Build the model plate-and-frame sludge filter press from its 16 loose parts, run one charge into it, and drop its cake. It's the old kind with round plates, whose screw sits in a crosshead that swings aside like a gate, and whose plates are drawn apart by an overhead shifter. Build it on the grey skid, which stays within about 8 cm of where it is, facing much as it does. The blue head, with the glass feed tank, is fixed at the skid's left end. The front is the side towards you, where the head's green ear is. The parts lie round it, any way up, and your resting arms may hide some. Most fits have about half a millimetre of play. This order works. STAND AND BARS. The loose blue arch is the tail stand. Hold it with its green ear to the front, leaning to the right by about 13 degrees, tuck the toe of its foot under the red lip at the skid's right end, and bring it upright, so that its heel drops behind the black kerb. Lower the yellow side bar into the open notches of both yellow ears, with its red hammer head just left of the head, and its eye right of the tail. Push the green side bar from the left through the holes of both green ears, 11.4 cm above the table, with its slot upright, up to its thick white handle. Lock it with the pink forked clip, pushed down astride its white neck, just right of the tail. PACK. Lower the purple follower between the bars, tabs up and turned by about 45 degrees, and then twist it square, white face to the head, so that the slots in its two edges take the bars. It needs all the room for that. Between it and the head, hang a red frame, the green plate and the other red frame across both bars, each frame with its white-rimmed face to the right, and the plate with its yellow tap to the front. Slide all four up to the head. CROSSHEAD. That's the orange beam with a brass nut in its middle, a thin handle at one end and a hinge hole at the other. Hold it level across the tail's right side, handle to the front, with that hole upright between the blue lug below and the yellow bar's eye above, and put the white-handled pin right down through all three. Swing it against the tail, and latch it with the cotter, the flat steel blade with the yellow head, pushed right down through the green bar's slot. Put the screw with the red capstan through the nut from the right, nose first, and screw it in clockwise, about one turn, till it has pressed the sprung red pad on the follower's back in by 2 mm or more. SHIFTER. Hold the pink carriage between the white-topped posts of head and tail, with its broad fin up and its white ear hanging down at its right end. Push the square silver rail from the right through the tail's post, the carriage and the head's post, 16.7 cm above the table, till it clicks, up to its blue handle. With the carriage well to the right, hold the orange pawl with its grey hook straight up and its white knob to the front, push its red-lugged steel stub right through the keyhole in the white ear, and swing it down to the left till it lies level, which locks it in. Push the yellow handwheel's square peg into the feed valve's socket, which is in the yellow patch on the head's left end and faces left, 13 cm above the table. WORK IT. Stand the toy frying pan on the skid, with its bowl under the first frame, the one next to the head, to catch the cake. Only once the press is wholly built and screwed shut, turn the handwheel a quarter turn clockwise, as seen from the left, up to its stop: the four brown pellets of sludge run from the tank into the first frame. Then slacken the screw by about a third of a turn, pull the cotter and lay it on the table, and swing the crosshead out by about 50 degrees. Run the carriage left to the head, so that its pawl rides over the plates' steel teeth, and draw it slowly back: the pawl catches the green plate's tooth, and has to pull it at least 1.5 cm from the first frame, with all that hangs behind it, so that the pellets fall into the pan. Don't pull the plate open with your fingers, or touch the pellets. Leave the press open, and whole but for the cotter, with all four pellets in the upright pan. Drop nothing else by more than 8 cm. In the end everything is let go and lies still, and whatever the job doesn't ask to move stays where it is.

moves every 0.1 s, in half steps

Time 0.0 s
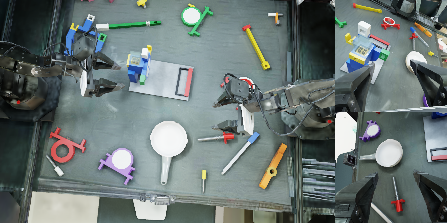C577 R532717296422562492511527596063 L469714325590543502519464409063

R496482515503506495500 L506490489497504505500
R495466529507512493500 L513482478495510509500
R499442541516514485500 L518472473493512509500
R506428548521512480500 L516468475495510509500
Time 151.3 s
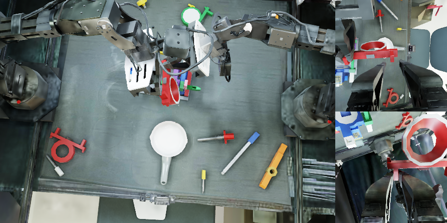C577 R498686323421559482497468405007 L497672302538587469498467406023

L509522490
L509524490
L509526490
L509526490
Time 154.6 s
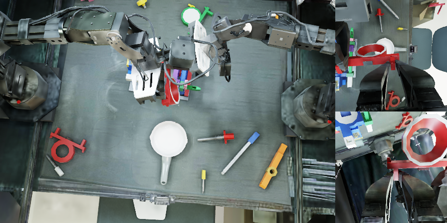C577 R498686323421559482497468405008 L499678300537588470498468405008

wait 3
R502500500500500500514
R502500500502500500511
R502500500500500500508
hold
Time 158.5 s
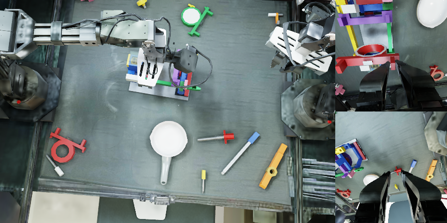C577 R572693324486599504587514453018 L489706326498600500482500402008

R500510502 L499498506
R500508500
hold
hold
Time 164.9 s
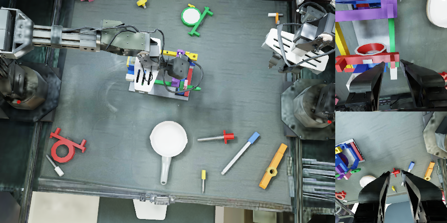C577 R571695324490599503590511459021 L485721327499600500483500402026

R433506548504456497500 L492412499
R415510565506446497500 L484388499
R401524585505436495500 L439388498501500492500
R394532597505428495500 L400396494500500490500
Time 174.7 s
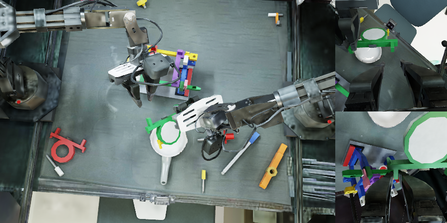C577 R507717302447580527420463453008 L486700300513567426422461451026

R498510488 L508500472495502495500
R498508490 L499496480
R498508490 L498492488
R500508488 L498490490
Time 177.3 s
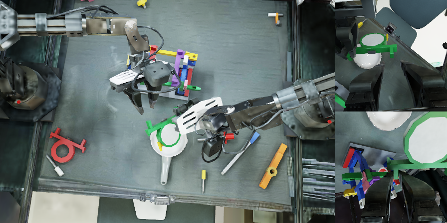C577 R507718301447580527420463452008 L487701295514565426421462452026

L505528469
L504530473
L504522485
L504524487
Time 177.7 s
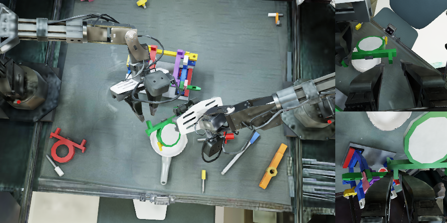C577 R507718301447580527420463452008 L488703291514566426420463452026

L504524487
L504526485
L503526483
L504520489
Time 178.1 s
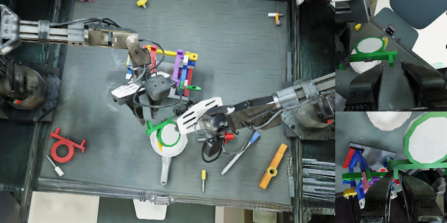C577 R507718301447580527420463452008 L488705289514566426420463452026

L502520489
L504522489
L503520491
L501518494
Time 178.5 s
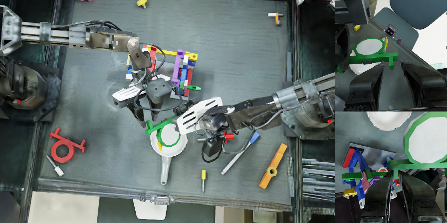C577 R507718301447580527420463452008 L488706288514565426420463452026

L501514496
L502516498
L502512498
L502512498
L502510498
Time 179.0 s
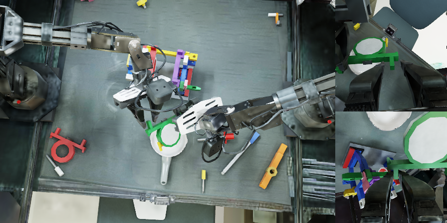C577 R507718301447580527420463452008 L488708288514566426421462452026

L500506500
hold
hold
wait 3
L500500500502500500473
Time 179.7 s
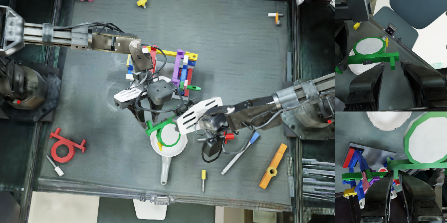C577 R507718301447580527420463452008 L489708288513566426421462452020

L500500500502500500473
L500500500500500500487
L500500500500500500493
L500500500500500500493
L498500500500500500493
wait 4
R500500500500500500514
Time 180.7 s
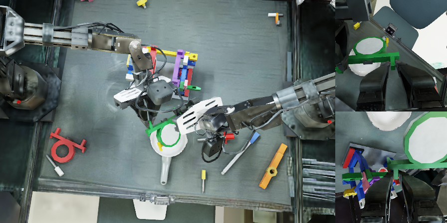C577 R507718301447580527420463452008 L489708288513566426421462452008

R500500500500498500511
R500500500500500500508
hold
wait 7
R511484494 L499514516
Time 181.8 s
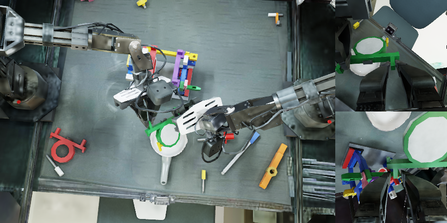C577 R507717301447580526420463452018 L488709288513566426421462452008

R522464488 L493530534
R539440477 L486548561501500504493
R552424471 L481560584501498506493
R583426484492506491500 L480504590517498528493
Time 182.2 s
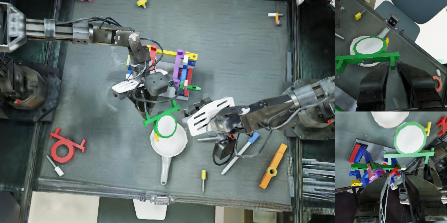C577 R515708298448581527419463454018 L486714297511568427421461452008

R609436498485514482500 L482442586530498548493
R631454509477518473500 L488392573543488552493
R641470507475516470500 L491382566553480550493
R646484502474514466500 L494402562560470543493
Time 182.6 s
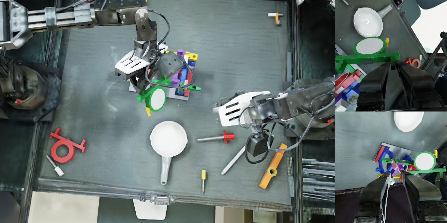C577 R537698299461590519411469466018 L483697310494584446442453433008

R648492498471510462500 L500420561563464536493
R634496492474506464500 L518468562566458532493
R622496490476504467500 L533506563568456529493
R601500485479500473500 L562552559568462521493
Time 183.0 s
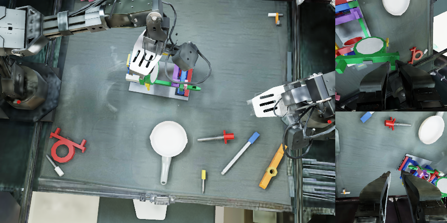C577 R560694297478597506406480474018 L486693320484597479471475408008

R585502486482498477500 L584578555567470515493
R563506488487498480500 L589546536548480498493
R549506490489496484500 L581502523530488483493
R527510493496498487500 L529500514515494493493
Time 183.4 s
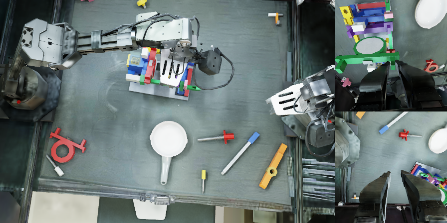C577 R571693296485599497405484474018 L499700325485599502480499402008

R512512496498498490500 L482524511508496511493
R504512497499500492500 L463534508505496519493
R502514498501500494500 L463524506505496517493
R500512500501500494500 L475502506503496508493
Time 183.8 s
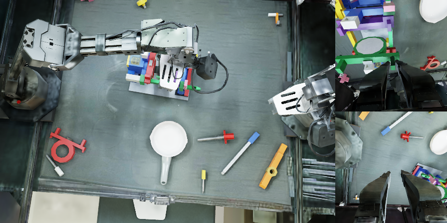C577 R572693295486599496405485474018 L495707325474596503481498402008

R500514500501498494500 L487490504
R500512500 L493484505
R500508500 L495484505
L497484505
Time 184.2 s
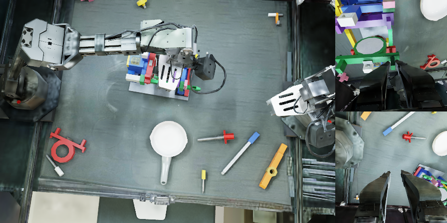C577 R572694295488599497404488474018 L494707326473596503481498402008

L497484507
L497488505
L499494504
L498496502
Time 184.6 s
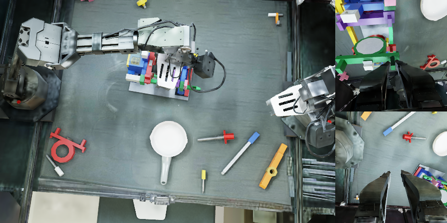C577 R572694295488599497404488473018 L494706326474597504482499402008

hold
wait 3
L500506500
L502512500502500498493
L504514499
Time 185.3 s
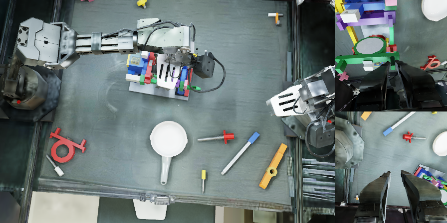C577 R572694295488599497404488473018 L494707326475597504483500401008

L502514502
L502516498
L502514498
L502516500
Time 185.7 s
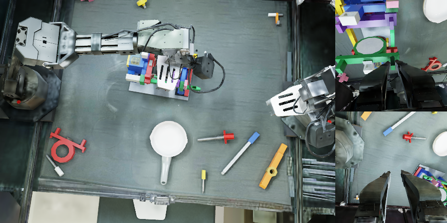C577 R572694295488599497404488473018 L494709326475597505483500401008

L502516498
L502514498
L502516498
L502516498
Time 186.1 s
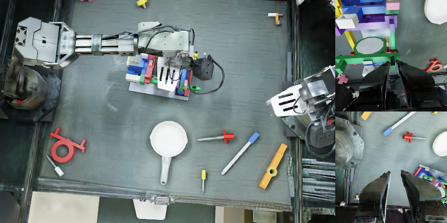C577 R572695295488599497404488473018 L494712326475597505483500401008

L502516498
L502516498
L500516498
L500516498
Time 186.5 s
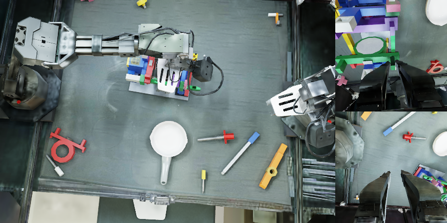C577 R572694295488599497404488473018 L494714326475597505483500401008

L502514498
L502514500
L502516498
L502518498
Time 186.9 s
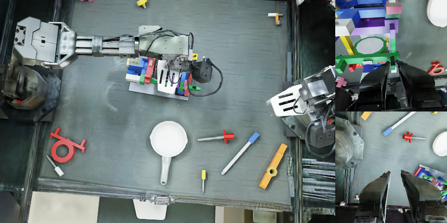C577 R572694295488599497404488473018 L494717326475597505483500401008

L502518498
L504514497
L502514498
L502514498
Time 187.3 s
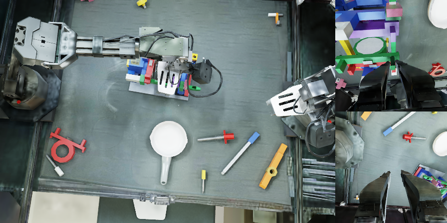C577 R572694295488599497404488473018 L494719326475597505483500401008

L502514498
L502516498
L500516498
L502514498
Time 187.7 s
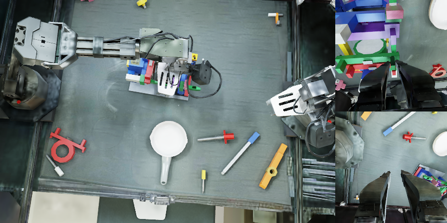C577 R572694295488599497404488473018 L494721326475597505483500401008

L502512498
L502512498
L500510498
L502510498
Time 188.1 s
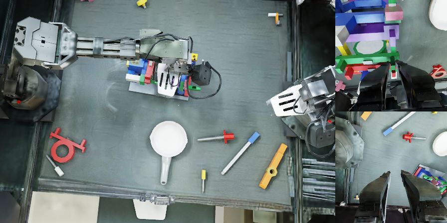C577 R572694295488599497404488473018 L494722326476597505483500401008

L496508501
L492506503
L490506502
L490502502
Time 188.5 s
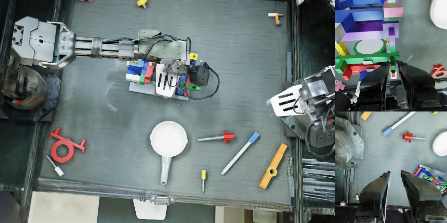C577 R572694295488599497404488473018 L493723326475597505483500402008

L488502504
L489502506
L492504503
hold
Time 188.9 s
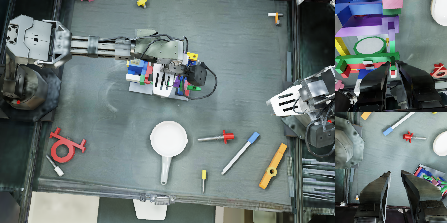C577 R572694295488599497404488473018 L491722326475597505483501402008

hold
hold
hold
L500502502500500500519
L500502500500500500519
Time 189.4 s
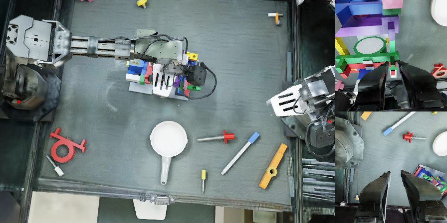C577 R572694295488599497404488473018 L491723326475597505483501402018

L500500500500500500515
hold
hold
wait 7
L506478499
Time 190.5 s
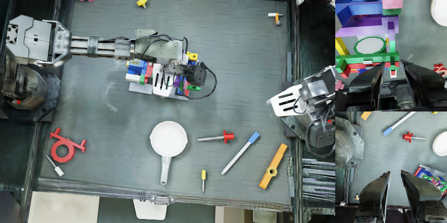C577 R572694295488599497404488473018 L491723326475597505483501402026

L512454498
L506426489496490501500
L497416480492482503500
L449440462483454509500
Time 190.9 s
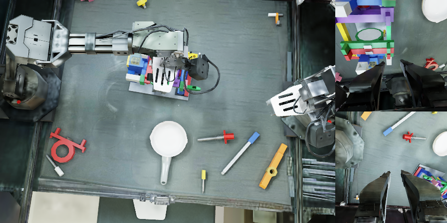C577 R572694295488599497404488473018 L489710324474596500491498400026

L406466447476432514500
L378486439475420520500
L372496436474418527500
L371508430475420533500
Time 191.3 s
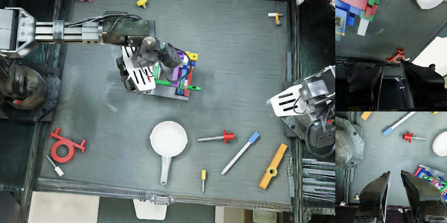C577 R572694295488599497404488473018 L469706313468591473540487409026

L372514426473420535500
L382532422474422539500
L390548421475424543500
L413584427476434540500
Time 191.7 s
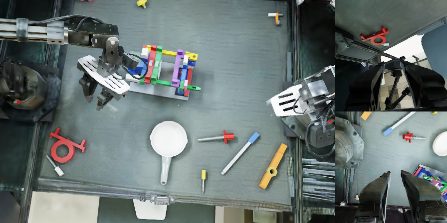C577 R572694295488599497404488473018 L448712300469578445580489440026

L430616433480444538500
L455630451488464526500
L470628466495480517500
L476614480498492512500
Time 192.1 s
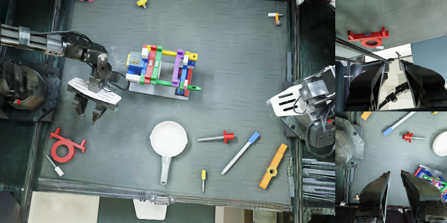C577 R572694295488599497404488473018 L441731293474571434591495459026

L473602484500498510500
L474578488501500508500
L474564492501502508500
L481542493501502508500
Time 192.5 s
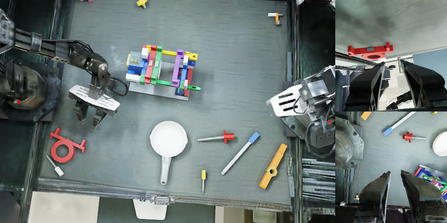C577 R572694295488599497404488473018 L439743292475572435592496460026

L485526494500502510500
L487516494497502509500
L487512494497502509500
L489512494497500509500
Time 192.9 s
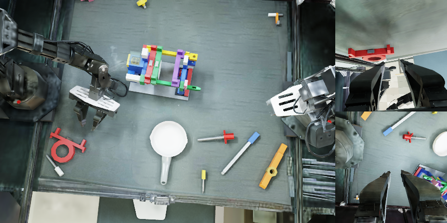C577 R572694295488599497404488473018 L438744292474572435591497460026

L489512494499500508500
L491508495499502506500
L493504497
L496502499
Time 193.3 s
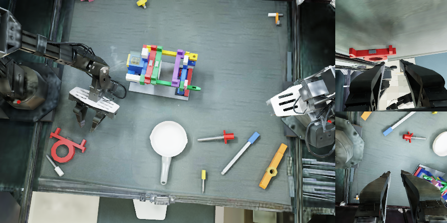C577 R572694295488599497404488473018 L437745291472571435591499459026

hold
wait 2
L494512491
L490520479
L487528472
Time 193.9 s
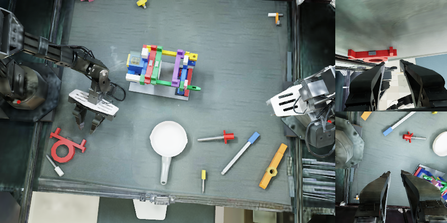C577 R572694295488599497404488473018 L436748289471570435591500459026

L489528471
L488526478
L494516487
L494514489
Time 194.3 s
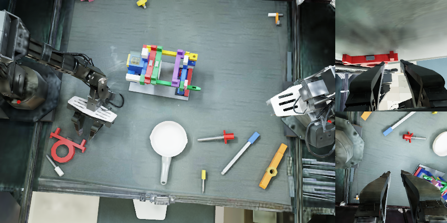C577 R572694295488599497404488473018 L434751285471570435591500459026

L494514489
L494514489
L494512489
L495508493
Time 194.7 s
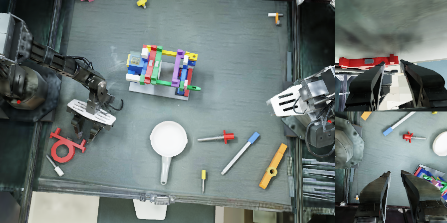C577 R572694295488599497404488473018 L433754283471571435591500459026

L497510492
L494512491
L495508493
L497504496
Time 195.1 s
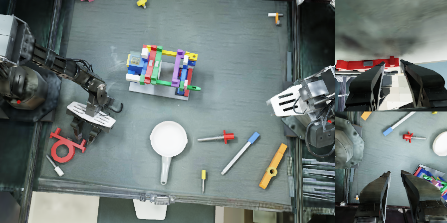C577 R572694295488599497404488473018 L433755282471571435591500459026

hold
hold
hold
L498500500500500502474
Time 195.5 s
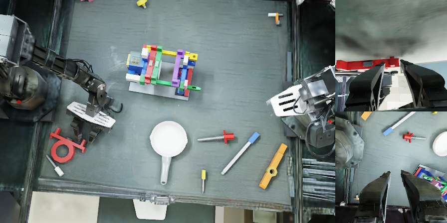C577 R572695295488599497404488473018 L433755282471571435591500459026

L498500500500500502474
L498500502500500502487
L500500500500500500493
L500500502500500500493
L500500500500500500493
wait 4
L502476500
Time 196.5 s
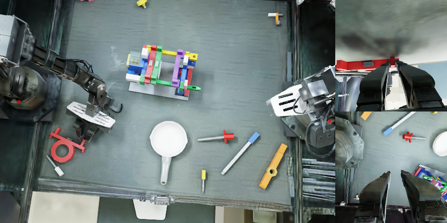C577 R572695295488599497404488473018 L432755282470570435591500459008

L504452499
L513414494498500498493
L525390490495500495493
L536366500497506482493
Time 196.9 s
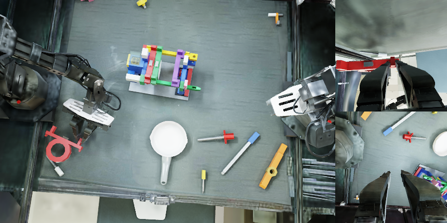C577 R572695295488599497404488473018 L434741281470569435591501459008

L542350509499510472493
L572362529505520446493
L599382545510528427493
L621400557515532417493
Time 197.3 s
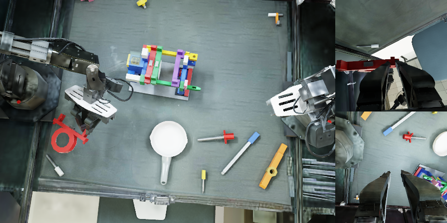C577 R572695295488599497404488473018 L445720286483579441580476445008

L626408564518534414493
L629410568524534413493
L631408572528534412493
L630402574532534414493
